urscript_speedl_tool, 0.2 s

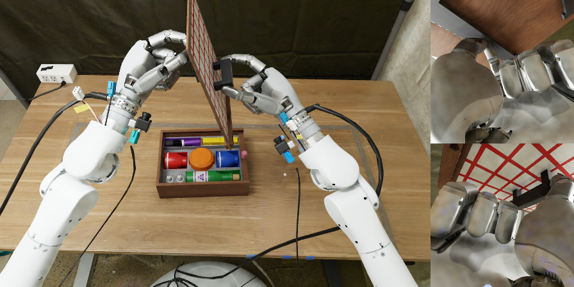R 21 427 471, -99 -10 -2, 2 -2 -100, 66, tips -72 -126 229, -71 -209 229, -31 -147 129, -10 -149 125, 9 -156 118. L -40 346 469, 97 -25 3, -4 -1 100, 0, tips -43 161 210, -44 167 213, -20 149 122, 1 151 118, 20 157 110. Camera 889, 0 80 59, 100 0 0

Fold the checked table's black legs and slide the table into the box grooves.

speedl(in_tool([-0.002, -0.001, -0.002, 0.00, 0.00, 0.00]), a=5) # right
rq_move(194) # right
set_thumb([0.000, 0.000, 0.000]) # right
set_index([0.000, 0.000, 0.000]) # right
set_middle([0.000, 0.000, 0.000]) # right
set_ring([0.000, 0.000, 0.000]) # right
set_little([0.000, 0.000, 0.000]) # right
speedl(in_tool([-0.003, 0.002, 0.021, 0.00, 0.00, 0.00]), a=5) # left
rq_move(255) # left
set_thumb([0.000, 0.000, 0.000]) # left
set_index([0.000, 0.000, 0.000]) # left
set_middle([0.000, 0.000, 0.000]) # left
set_ring([0.000, 0.000, 0.000]) # left
set_little([0.000, 0.000, 0.000]) # left
